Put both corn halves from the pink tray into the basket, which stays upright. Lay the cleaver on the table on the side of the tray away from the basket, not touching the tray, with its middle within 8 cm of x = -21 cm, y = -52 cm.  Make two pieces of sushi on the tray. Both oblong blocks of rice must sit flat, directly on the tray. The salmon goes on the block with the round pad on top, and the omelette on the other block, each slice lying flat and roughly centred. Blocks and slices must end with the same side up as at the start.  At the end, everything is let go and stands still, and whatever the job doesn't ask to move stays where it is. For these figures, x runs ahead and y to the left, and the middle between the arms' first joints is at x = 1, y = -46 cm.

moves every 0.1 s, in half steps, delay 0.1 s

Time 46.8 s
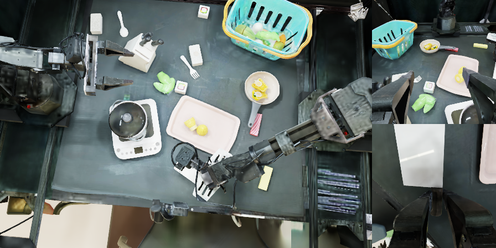C578 R522728255501600499553500584014 L467678325598521501501500400071

R499502488
R499504490
R501504492
R503500492
R503496492
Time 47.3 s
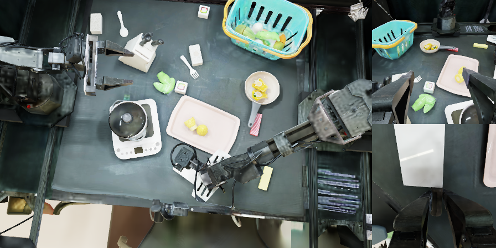C578 R522729255501600498554501584014 L467678325598521501501500400071

R503496492
R503496492
R503496492
R503496492
R503496492
R503496492
R503496492
R503496492
R503496492
R503496492
R503510490
R503524490502494502490
R504532496
R502530496
R500524498
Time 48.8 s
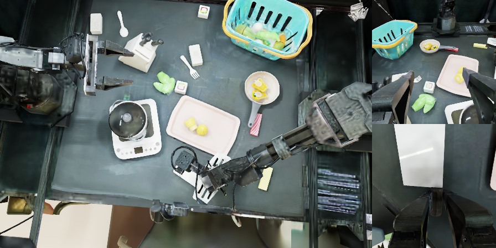C578 R522734253500600499552501586014 L467678325598521501501500400071

R502520500
R504514500
R506514502
R504508500502498498517
R504504498500500498517
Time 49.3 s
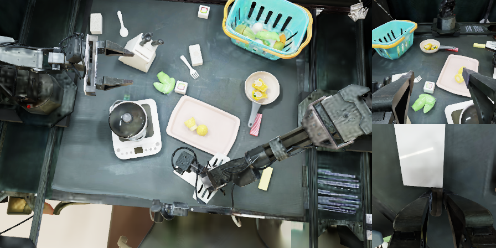C578 R522737254500600499551501586016 L467678325598521501501500400071

R502504500500500500514
R502506498
R500504500
R504504498
R504504500
R502478500
R502452500502498498500
